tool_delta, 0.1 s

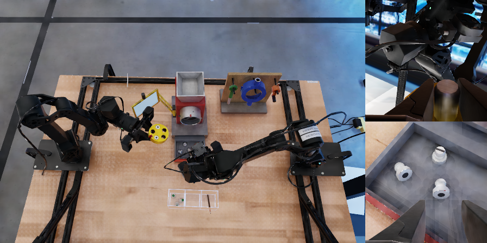R 44 977 317, -38 74 56, 83 0 55, 23. L -92 841 336, 89 0 -45, 45 17 88, 16. Camera 1022, 0 91 43, 100 0 0

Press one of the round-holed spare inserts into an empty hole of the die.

R500500515498499501501 L500500500500500500484
